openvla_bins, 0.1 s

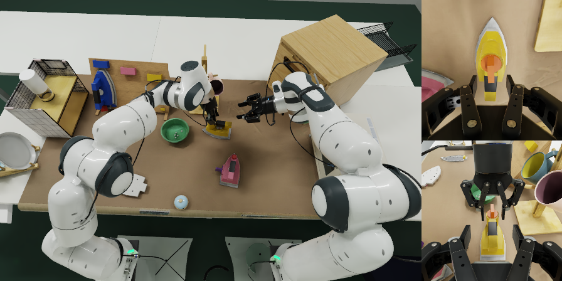R 127 -131 1028, -86 13 50, 15 -86 48, 64. L 26 -103 1115, 30 49 82, 12 -87 48, 50. Camera 1046, 1 -48 -88

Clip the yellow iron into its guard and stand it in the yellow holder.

128 128 128 128 128 128 186 128 130 130 128 128 128 147
